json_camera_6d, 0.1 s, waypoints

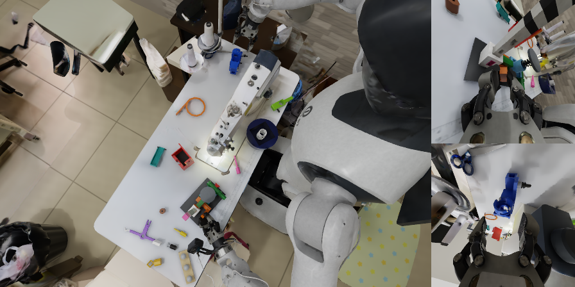R 121 -473 999, -31 41 86, 93 32 19, 72. L -47 320 904, -50 -72 49, 49 -70 -53, 14. Camera 1017, 0 -24 -97
{"right": {"position": [0.121, -0.473, 0.999], "rotation": [0.197, -0.856, 0.477, 0.930, 0.318, 0.185], "gripper": 0.072}, "left": {"position": [-0.047, 0.320, 0.904], "rotation": [-0.716, 0.028, -0.697, 0.485, -0.697, -0.527], "gripper": 0.014}}

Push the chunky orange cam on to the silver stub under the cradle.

{"right": {"position": [0.121, -0.472, 0.998], "rotation": [0.195, -0.858, 0.474, 0.929, 0.317, 0.191], "gripper": 0.072}, "left": {"position": [-0.042, 0.312, 0.900], "rotation": [-0.594, -0.130, -0.794, 0.583, -0.750, -0.313], "gripper": 0.000}}
